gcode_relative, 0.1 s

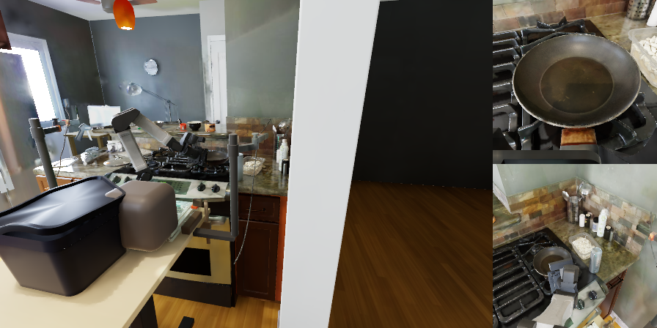R 283 -197 69, 85 -21 -49, -27 -96 -5, 57. Camera -888 -706 493, 93 19 -31, 20 -98 0

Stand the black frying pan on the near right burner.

G91 G1 X-0.1 Y0.0 Z4.2 A0.3 B0.1 C-0.2 S56.1
